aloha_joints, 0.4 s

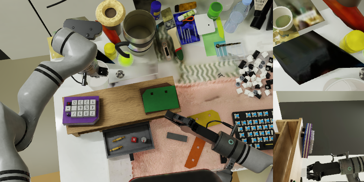R joints -4 85 -151 -83 -163 51 97, 266 -75 190, 59 81 0, 0 0 100, 17. L joints -71 -98 124 46 115 77 -205, 447 123 90, 14 -4 -99, -24 -97 0, 15. Camera 126 36 989, 27 -4 -96, -14 -99 0
[-1.231, -1.717, 2.166, 0.809, 2.002, 1.337, -3.585, 0.24, -0.069, 1.478, -2.643, -1.456, -2.842, 0.886, 1.699, 0.27]

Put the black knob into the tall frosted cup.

[-1.231, -1.718, 2.166, 0.807, 2.002, 1.336, -3.585, 0.45, -0.069, 1.478, -2.643, -1.456, -2.842, 0.886, 1.699, 0.28]
